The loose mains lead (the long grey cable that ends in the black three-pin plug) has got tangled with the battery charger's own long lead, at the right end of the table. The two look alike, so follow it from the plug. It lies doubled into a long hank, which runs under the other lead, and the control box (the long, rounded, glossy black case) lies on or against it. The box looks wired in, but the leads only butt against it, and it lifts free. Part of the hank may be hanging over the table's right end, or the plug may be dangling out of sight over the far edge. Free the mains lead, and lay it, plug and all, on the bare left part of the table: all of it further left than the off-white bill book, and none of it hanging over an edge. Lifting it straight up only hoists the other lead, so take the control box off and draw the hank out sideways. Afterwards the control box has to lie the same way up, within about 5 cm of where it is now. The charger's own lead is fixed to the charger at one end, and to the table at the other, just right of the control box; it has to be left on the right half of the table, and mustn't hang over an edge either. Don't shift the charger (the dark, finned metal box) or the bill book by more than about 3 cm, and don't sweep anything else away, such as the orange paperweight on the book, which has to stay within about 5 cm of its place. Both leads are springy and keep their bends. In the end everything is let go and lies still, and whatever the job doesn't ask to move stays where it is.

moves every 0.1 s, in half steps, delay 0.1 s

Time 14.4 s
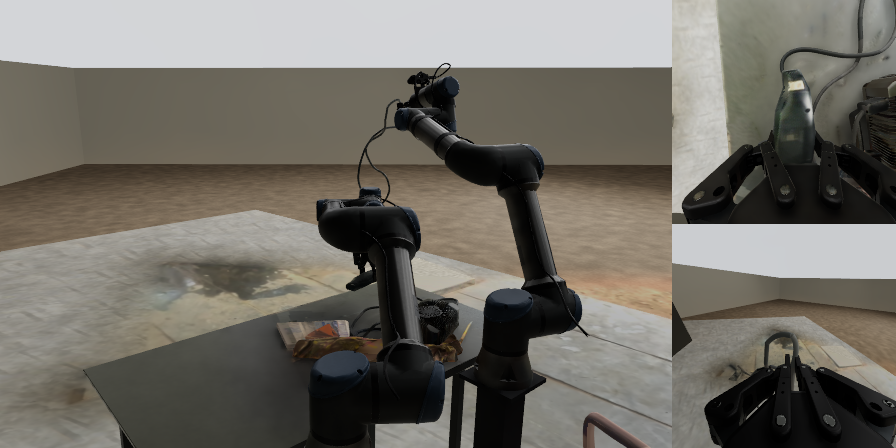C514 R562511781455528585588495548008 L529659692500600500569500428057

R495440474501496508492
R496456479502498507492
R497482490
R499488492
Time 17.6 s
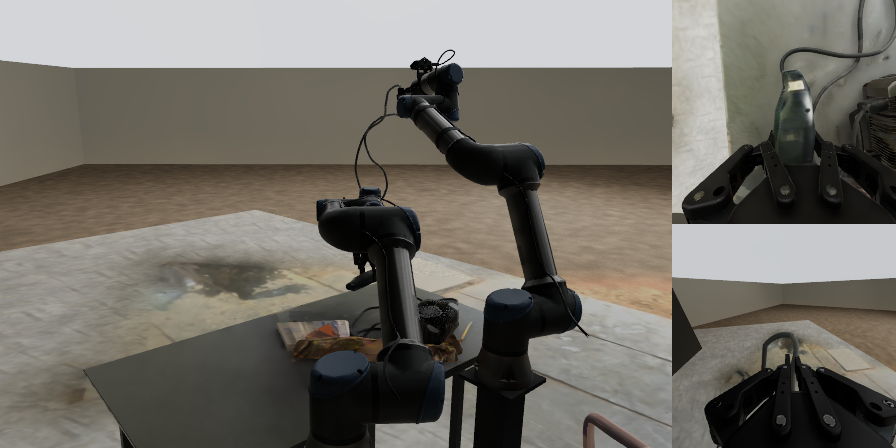C514 R561500776452524585587499549008 L529659692500600500569500428057

hold
hold
hold
hold
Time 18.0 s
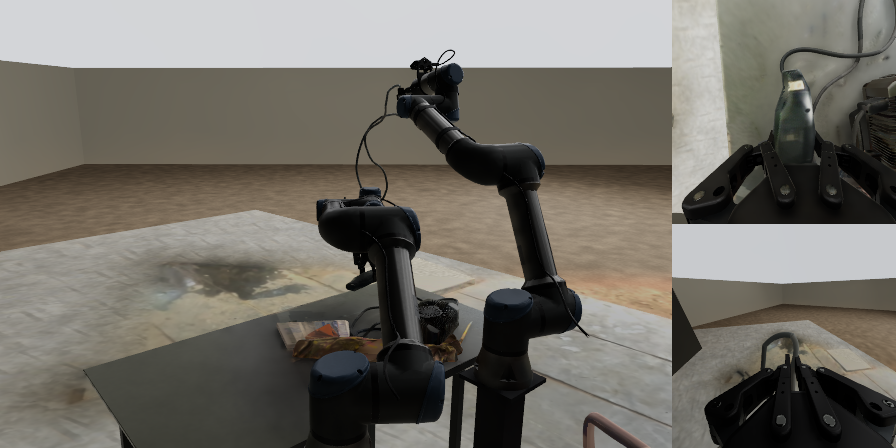C514 R561500776452524585587499549008 L529659692500600500569500428057

hold
hold
hold
hold
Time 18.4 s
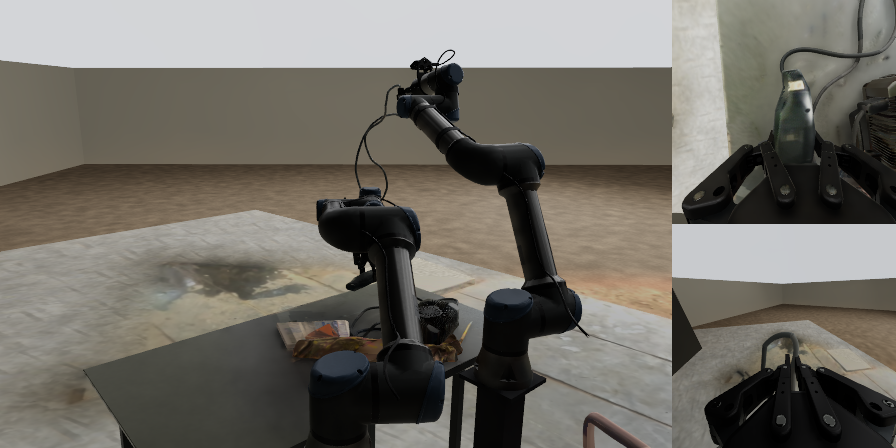C514 R561500776452524585587499549008 L529659692500600500569500428057

hold
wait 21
L500506500
L499512502
L496542505
